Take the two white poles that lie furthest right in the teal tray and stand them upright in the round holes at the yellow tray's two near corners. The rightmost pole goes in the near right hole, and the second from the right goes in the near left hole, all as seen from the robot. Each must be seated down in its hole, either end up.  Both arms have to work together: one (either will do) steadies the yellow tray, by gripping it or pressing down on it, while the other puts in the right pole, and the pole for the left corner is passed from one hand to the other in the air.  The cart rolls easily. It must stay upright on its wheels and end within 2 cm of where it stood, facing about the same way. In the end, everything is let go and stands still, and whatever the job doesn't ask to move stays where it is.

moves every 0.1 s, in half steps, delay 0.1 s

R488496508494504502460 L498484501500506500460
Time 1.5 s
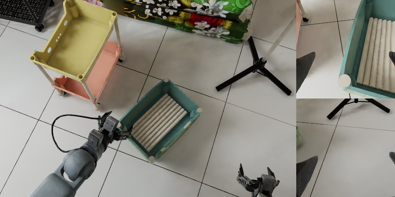C571 R603780278513556582599500485102e565714134 L477780326541559570587498451102e393724202

R477494518491508503460 L498468501500514500460
R457482536489508506460 L492448503501520502460
R450480540485510507460 L491440503501522502463
R448474545485512507462e503534547 L491434505503522501475e428458550
R448474547485512507475e574498549 L491434503503524501487e424452557
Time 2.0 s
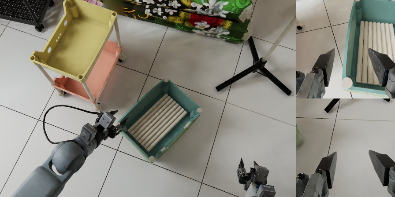C571 R596779283518566573597501476042e565719141 L477771326550560562579498438044e383720208

R448476545485510505489 L492436501501526502500
R448480541482508502500 L491436503501524502500
R443482543482508504500e601478593 L489436506501524502500
R449480543484508503500 L489438504501524502500e437430563
R450482544485508505500 L484438510503524503500e435416570
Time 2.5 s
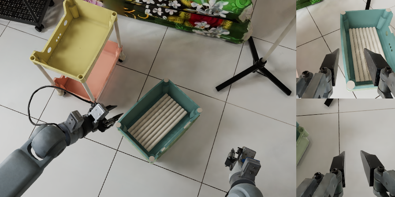C571 R585776292522578558593502463024e586717158 L475755326563560549563497422037e368707221

R448486545485510505500e524516608 L484442508502526506500
R452488546485510505500 L479444511501528504500
R450492544485510507500 L472446518501528504500e460414564
R453498543485512507500e481524601 L463452527500528506500e466408568
R453502543485512507500e486514602 L461458528501530508500
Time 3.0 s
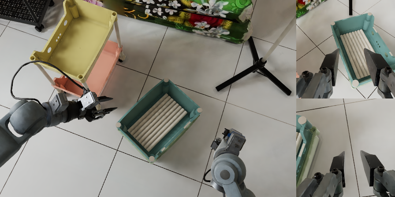C571 R572774301522587544588501453024e588722183 L472740327572561531541499409037e356688237

R455506543485512507500 L455462534501530508500
R455508541487512506500 L453466535501530510500
R456514538487512506500e541448604 L449472543501528510500
R460516539487510504500e553428609 L450476544501528510500
R471518539488510502500 L446484546501526510500
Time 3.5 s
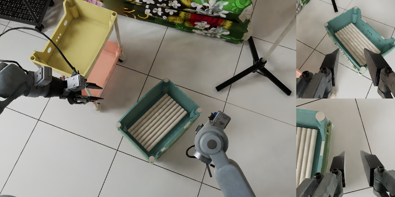C571 R560777310519594530582502443024e588720207 L462731333574567510513501401037e354668254

R466522537489510504500 L443490544501524510500
R460528532487510506500e486476572 L441496545499524511500
R467528534489510506500e482478567 L441500545500524513500
R467528534491510505500 L438506542501522515500
R464530531491510505500 L439506539500522513500
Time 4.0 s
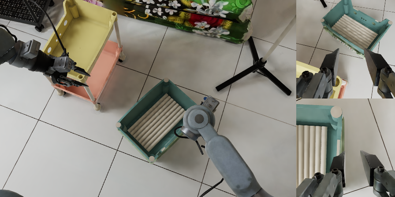C571 R550783318516597519577500436024e587712226 L450727343569572493488502401037e361642273

R463530529490510508500e476482554 L446500539499522511500
R472526524491508505500e488470553 L455500536501518510500
R489518523494506500500 L464502531501514508500
R491510511 L479500518499508504500
R489510510499504503500e502476525 L482500516501506504500
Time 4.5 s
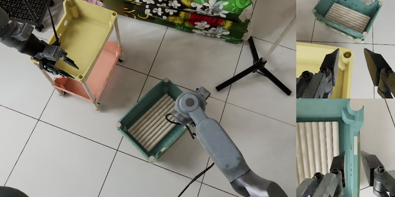C571 R543789324512599511573499431024e581709238 L440727350561577481471500404037e372633285

R489510510499504503500e506468530 L483500512501506502500
R498508511497502499500 L484498514499506503500
R495508510496502499500 L485498513499506504500e526484521
R488506508e498476526 L487500513501506504500e526484521
R490506508499502503500e503468527 L482502510501506504500
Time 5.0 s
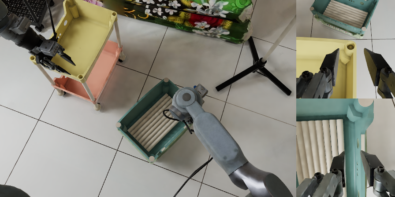C571 R540791326510599509571499429024e580705243 L437726353558578478465500406037e377631290

R498506511498502501500 L482500510499506503500
R500506506 L487500506
R497502503 L496500506
Re503486509
Re505486509
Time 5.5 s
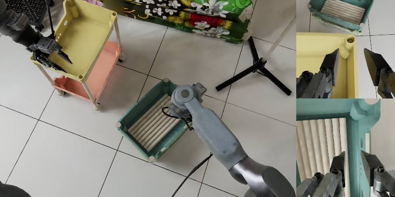C571 R538792327509599507570499429024e580702246 L434726354556579476462499407037e380630292

R503500503
hold
hold
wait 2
R497518503497502503500 L500508500
R494538506494502506500 L497516499
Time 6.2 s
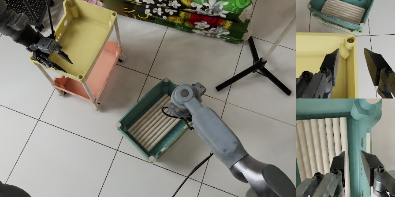C571 R538793328509599507570499429024e580700247 L434726354557579476462499408037e380631292

R495550504492502507500 L494524496
R497554503490502508500e474500517 L494528496
R497556503492502507500e474500517 L494532494
R506552504 L492530494
R506534498496500501500 L494520496
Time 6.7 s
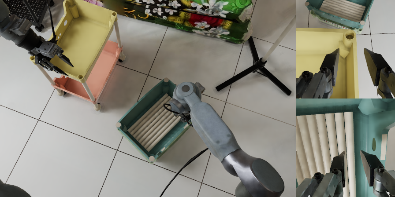C571 R536804330503600501569499428024e574701251 L434732354557579476462499408037e380632293

R501530496 L495518497
R499528498 L496516499
R501528496 L496516499
R501524496 L497512499
R501518497 L500510500
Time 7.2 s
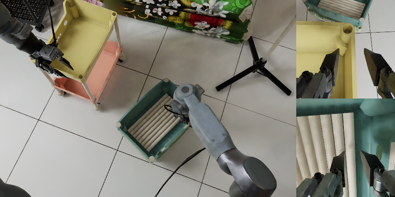C571 R537811330502600500569499428024e570703252 L433736353557579476462499408037e381634294

R499514496 L500512500
R501514496 L500514500
R501516496 L500514500
R501516496 L500516500
R501510496 L500510500
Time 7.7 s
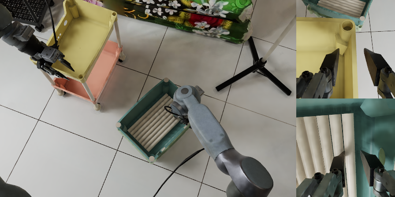C571 R537814330502600500569499428024e569704252 L433739353556579476462499408037e381635295

R499504496
hold
hold
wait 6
R500500500500500500476 L500500500500500500463
R500500500500500500476 L500500500500500500463
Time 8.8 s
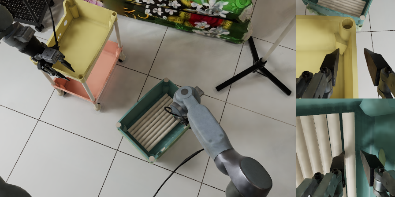C571 R537815329502600500569498428020e568704252 L433740353556579476462499408031e382635295

R500500500500500500485 L500500500500500500475
R500500500500500500486 L500500500500500500495
R500500500500500500486
hold
hold
